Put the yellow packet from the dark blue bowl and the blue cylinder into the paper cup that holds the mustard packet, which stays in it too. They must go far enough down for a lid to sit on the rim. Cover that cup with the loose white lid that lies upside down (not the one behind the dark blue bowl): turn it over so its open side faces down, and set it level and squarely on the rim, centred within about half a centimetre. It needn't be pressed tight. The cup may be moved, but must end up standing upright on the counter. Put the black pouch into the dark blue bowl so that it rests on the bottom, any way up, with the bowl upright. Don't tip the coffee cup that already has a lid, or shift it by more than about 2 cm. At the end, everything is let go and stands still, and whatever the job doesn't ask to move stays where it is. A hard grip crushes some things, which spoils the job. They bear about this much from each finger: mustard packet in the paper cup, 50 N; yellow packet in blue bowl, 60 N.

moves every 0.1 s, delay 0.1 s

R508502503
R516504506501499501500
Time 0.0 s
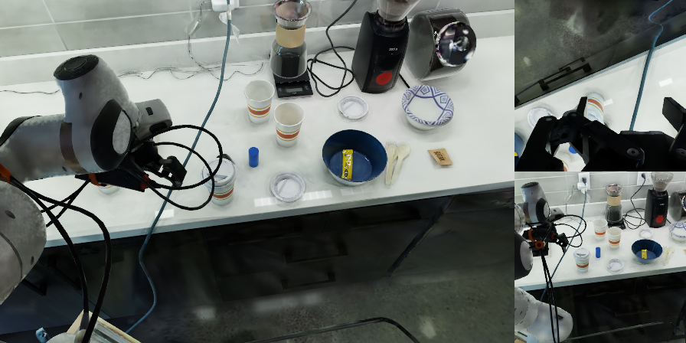C557 R448695364519598500406518529084e431597248

R539509514501498502494
R560514521502497503494
R578518527502496504491
R586521530502496504500
R587522532502495504492
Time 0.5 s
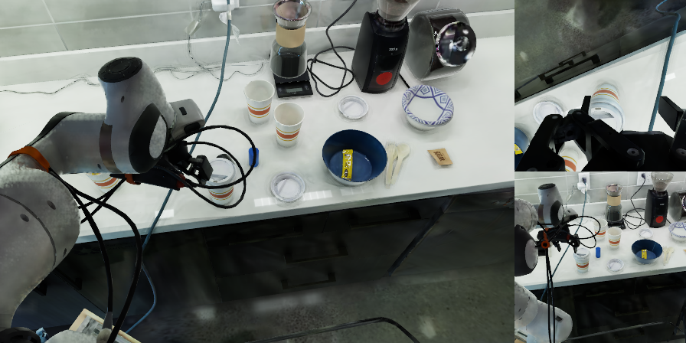C557 R465698368515599503405514527075e435596254

R586520536502495504500
R585518538502494504492
R586518540502494504500
R587518540502494504492
R587519541502495504500
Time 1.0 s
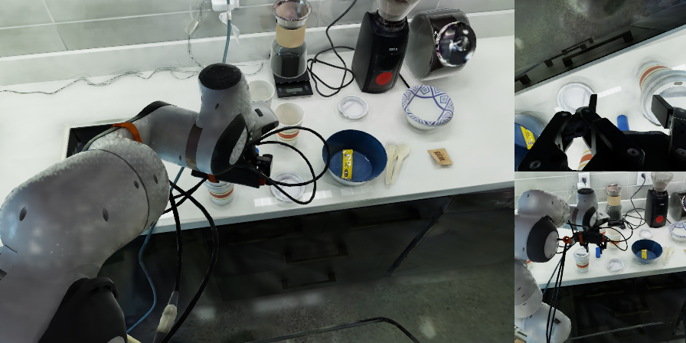C557 R493705376510599507403508524064e445595269

R586520542502495505492
R586520544503495505500
R586520544503495506492
R587520544503495506500
R588520544503495506494
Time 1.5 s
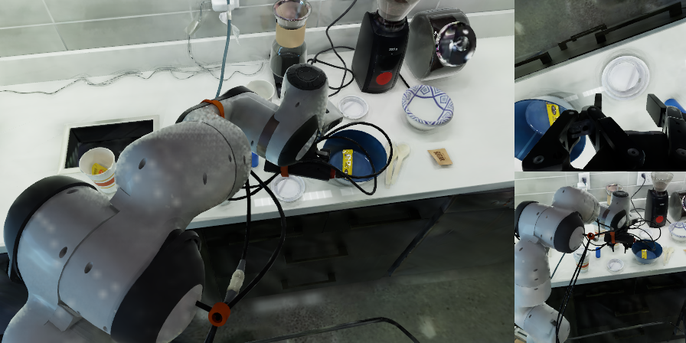C557 R528713387505599510402503518052e464602289

R588520543502495506500
R580525540502495506500
R573531539502495506500
R554537534502496506493
R538540530501497505493
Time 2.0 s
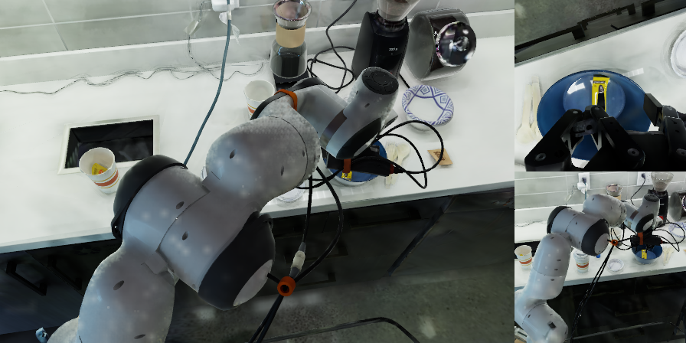C557 R557723397500599514401498514046e482617303

R521533524501497504500
R509523519501498503500
R504509515501498503500
R503499511
R502495509
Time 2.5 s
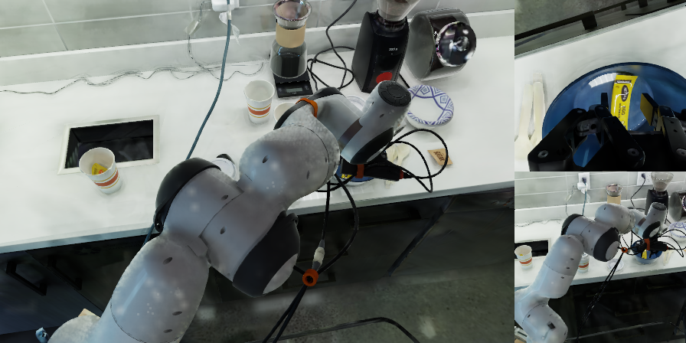C557 R564735402497599513401495512040e490629310

R501494507
R501495505
R500496505
R501497504
R501499503
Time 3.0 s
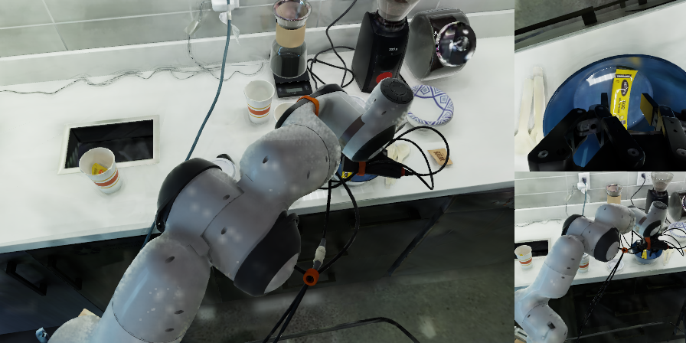C557 R564734403496599514401494511040e491629311

R501501502
hold
hold
hold
hold
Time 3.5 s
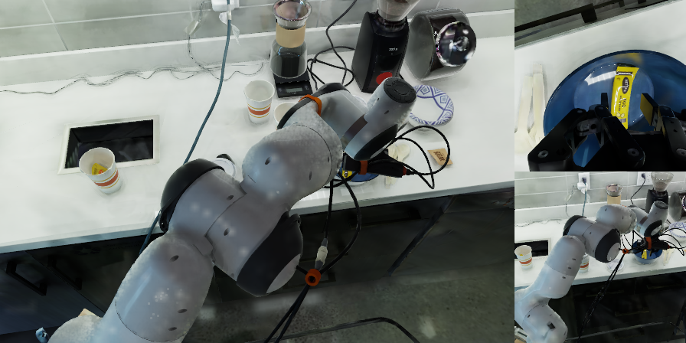C557 R565734404495599515401493511040e491631311

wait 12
R498502499498502500500
R497504499496503501500
R495507499495504501500
R496507500495504501500
R499509502495504500500
R502512503496503499500
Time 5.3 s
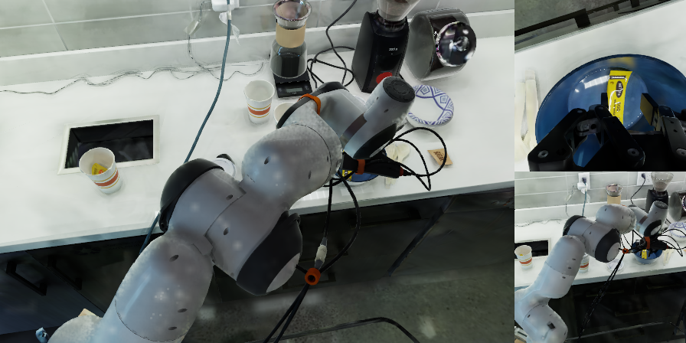C557 R562735403492599512401491513040e491631311

R504514503496503498500
R505514502496502498500
R506514502496502497500
R506513502497502497500
R507514502497502497500
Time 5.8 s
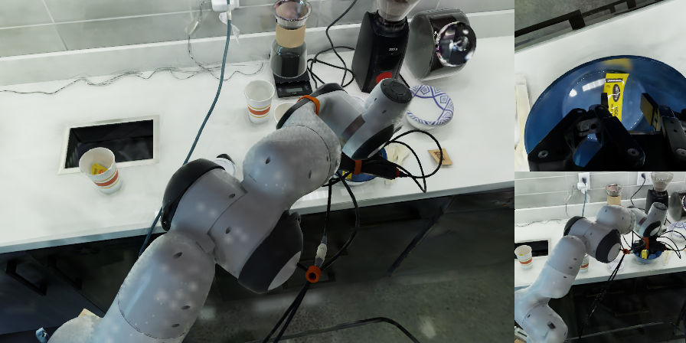C557 R561738404491599511402489514040e492632312

R507513502497501497500
R508513502497501496500
R508514503498501496500
R508515503498501496500
R509514503498501496500
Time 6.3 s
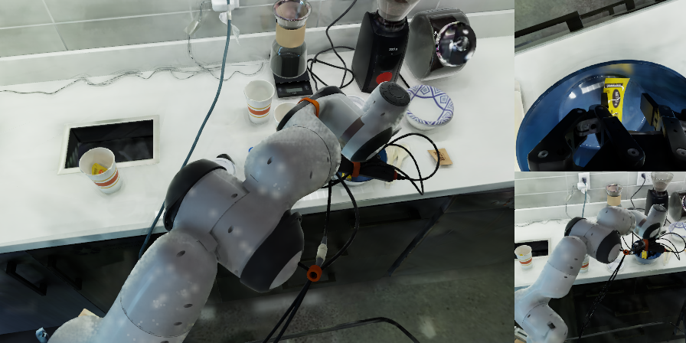C557 R560741404490599510402489514040e492634313

R510515504498501496500
R510515504499501495500
R510517504499501495500
R510516504499501495500
R509518504499501495500
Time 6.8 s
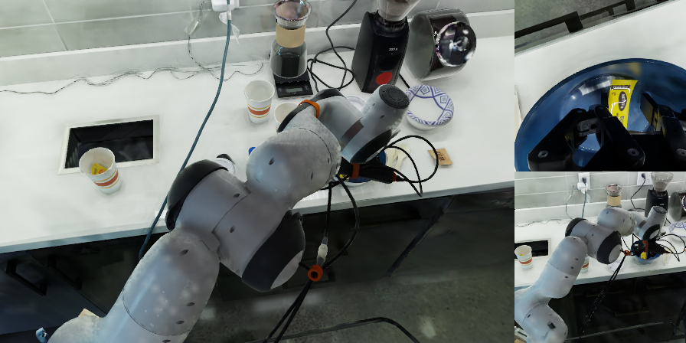C557 R560743404490599509402488514040e493635314

R509521504499501495500
R509524504499501495500
R500500500500500500500
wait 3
R500499500
hold
R500498500500500500460
R500498500500500500460
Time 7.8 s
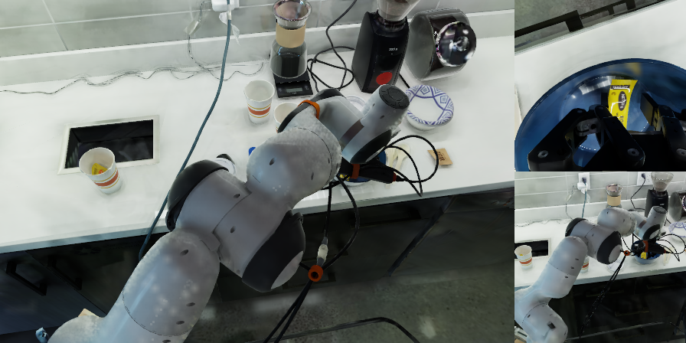C557 R560743404490599510402488515039e493635314

R500499499500500500463
R500499499500500500470
R500499499500500500470
R500499499500500500470
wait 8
R500492500
R500484500
R496463500497504503490
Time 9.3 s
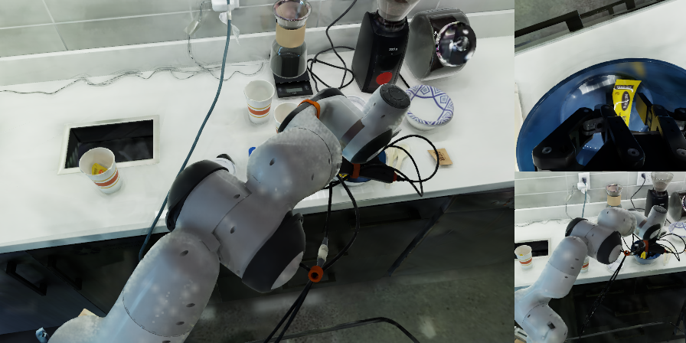C557 R560741404490599510402488515030e493634313

R492446500495508506490
R478437502492514510490
R465436504490519512490
R448444507488522514490
R437452509487524515490
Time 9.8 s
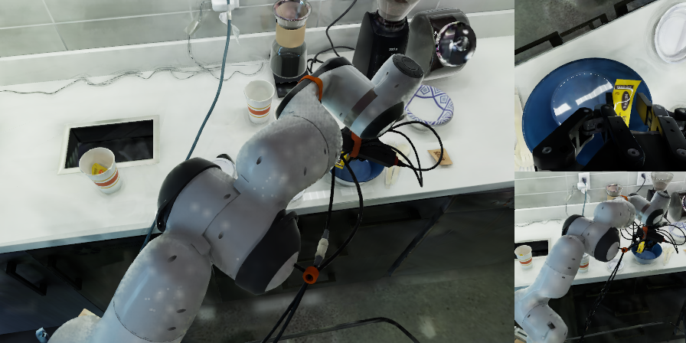C557 R552721402479598503406479527030e490630311

R430458510486525516490
R429460509486525516490
R429460507486525516490
R430458506486525516490
R429462505485525516490
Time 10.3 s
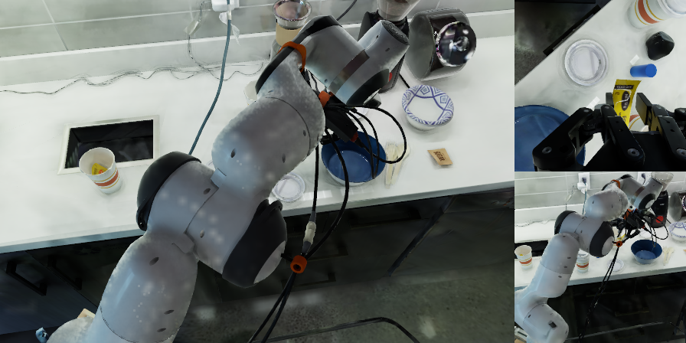C557 R527705404459591497422467554030e485625311

R426467505485526516490
R422480503485526516490
R418490501484526516490
R414498499483526516490
R413503499483526516490
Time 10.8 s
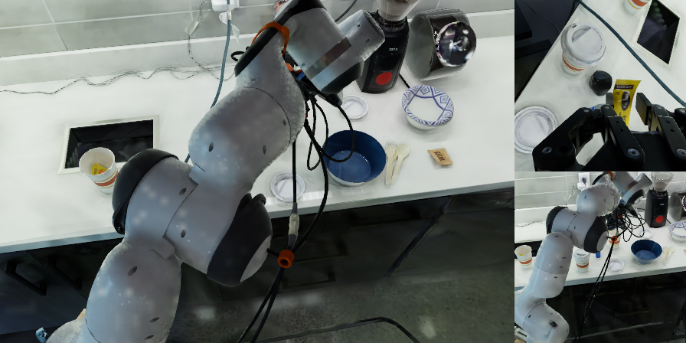C557 R498692407438579497449463578030e480619309

R414505500484527515490
R415506500484528514490
R416506499484528514490
R416506499484528513490
R419507499484528513490
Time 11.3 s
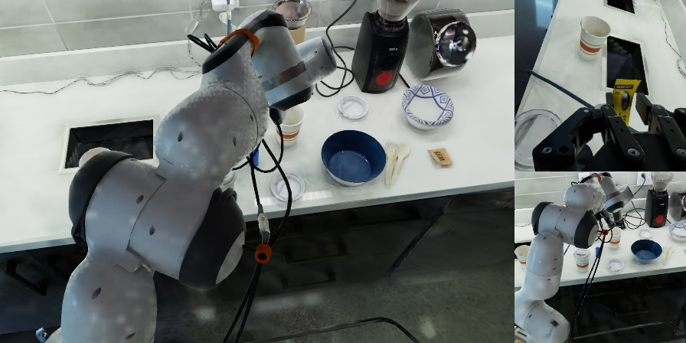C557 R464690409421561502481472594029e471611304

R422509498484527512490
R435510498485525510490
R446511497486522508490
R465509498489518505490
R479508499492514503490
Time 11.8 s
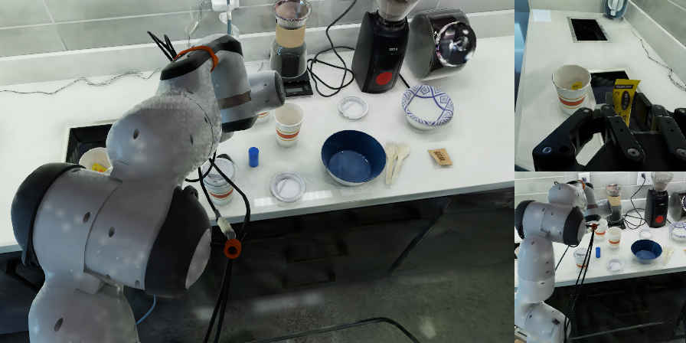C557 R433691410412546515510487599029e461605298

R493507501494511501490
R501506503495509499490
R504506504496507498490
R504505505497507498490
R504505505497506498490
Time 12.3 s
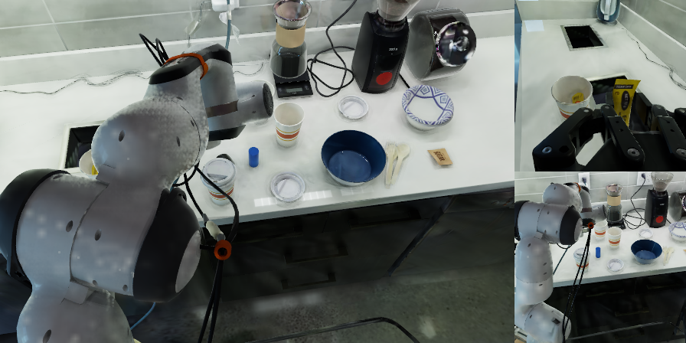C557 R427691409412543519517492598029e459603295

R504505504497506498490
R503504503497505499490
R501503502498503499490
hold
hold
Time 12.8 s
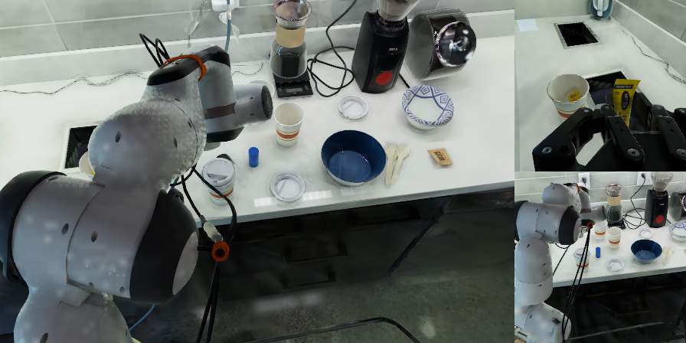C557 R428692410413544522522494597029e458603294

hold
hold
hold
hold
hold
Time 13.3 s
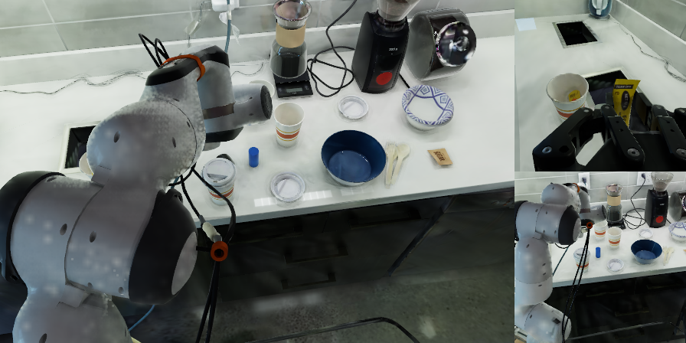C557 R428693410414545523523495597029e458602294

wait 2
R491499496
R483499493
R466500485
R452500479
R442501474
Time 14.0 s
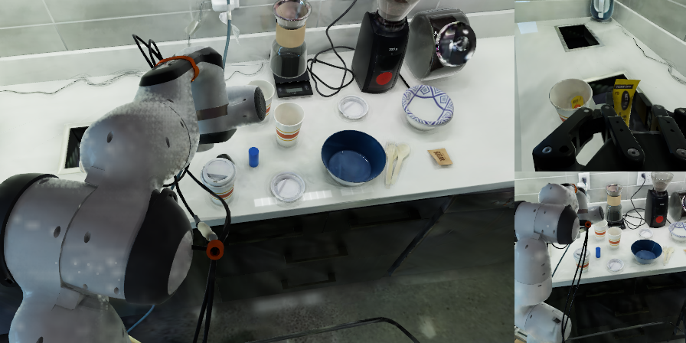C557 R422692409413544522522496597029e456602293

R438501471
R439502470
R441502469502500498490
R451506472502500498490
R459510476502500498490
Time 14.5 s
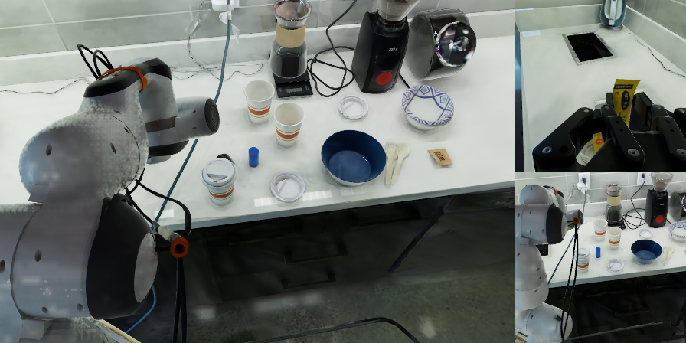C557 R398692400412543521522497598029e448598286

R477522484502501498490
R491532491
R500540496
R503545500
R502543503
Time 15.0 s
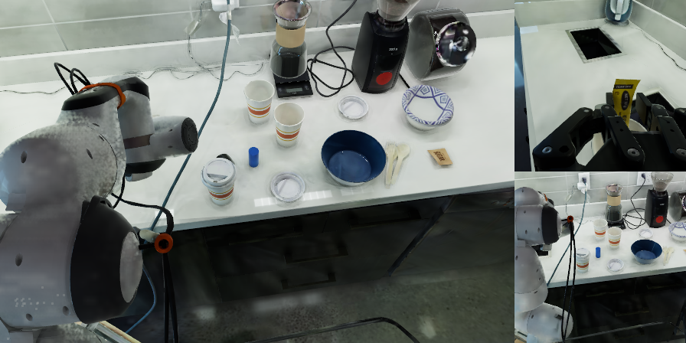C557 R390701394414545523523496597029e445598284

R501539505
R500528506
R499520507
R499510508
R499504508
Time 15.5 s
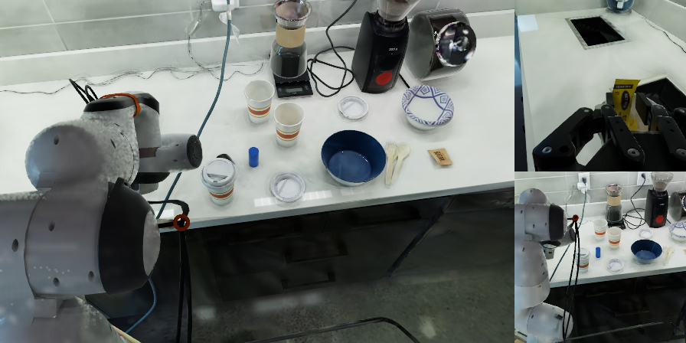C557 R391712392414545522523497597029e447600291

R499502509503499500514
R499501509503499500510
R499501509503499500510
R499501509
R499501508
